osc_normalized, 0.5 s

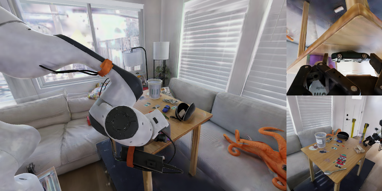R 455 -164 14, 64 31 -71, -44 90 0, 84. Camera 124 -454 402, 64 66 -39, 71 -71 -2

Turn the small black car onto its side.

[0.001, 0.002, 0.001, 0.000, 0.000, 0.000, 0.02]
